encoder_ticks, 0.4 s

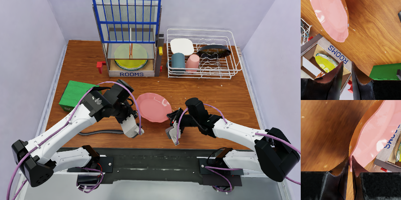R joints 40 72 27 2 -28 -93, 223 -56 68, 20 76 -61, 48 47 74, 4. L joints -45 63 64 -63 5 101, 205 135 191, 27 -40 -87, -49 72 -49, 14. Camera -168 68 934, 49 -3 -87, 1 -100 5
2501,2869,2352,2067,1729,991,4,1540,2769,2774,1334,2108,3194,14

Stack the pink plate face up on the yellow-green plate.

2511,2882,2361,2105,1668,960,0,1534,2777,2763,1316,2127,3207,13
